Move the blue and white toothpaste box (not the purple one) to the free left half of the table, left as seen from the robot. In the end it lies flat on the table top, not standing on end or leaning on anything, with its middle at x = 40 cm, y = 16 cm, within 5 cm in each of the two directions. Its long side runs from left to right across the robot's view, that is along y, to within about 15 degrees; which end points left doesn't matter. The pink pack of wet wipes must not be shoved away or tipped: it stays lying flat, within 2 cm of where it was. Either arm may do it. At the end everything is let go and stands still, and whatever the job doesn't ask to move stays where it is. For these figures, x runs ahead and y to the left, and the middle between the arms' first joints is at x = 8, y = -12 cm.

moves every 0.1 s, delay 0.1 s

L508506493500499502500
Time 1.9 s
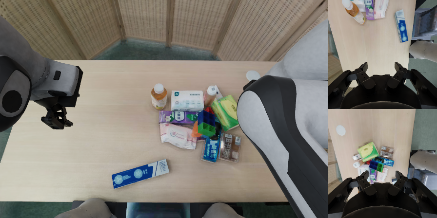C568 R558624289499600500497500400085e554539171 L430624294500600500497500400085e429539175

L515512485500497503500
L528523473500495506500
L534529468500494507500
L537534466499494507500
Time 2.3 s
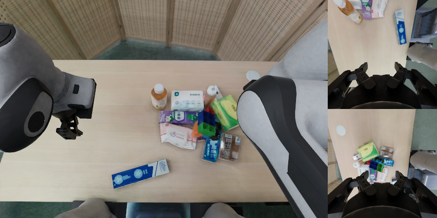C568 R558624289499600500497500400085e554539171 L438630286493600499502499400085e430542170

L536533468499493507500
L534534469500493507500
L535535469500494507500
L533538469500494507500
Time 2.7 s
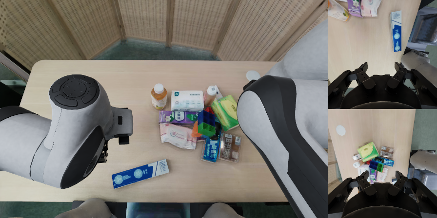C568 R558624289499600500497500400085e554539171 L452644272483598496512498401085e430544166

L532539471499493507500
L532542474499493507500
L531544475499493507500
L525541479499494506500
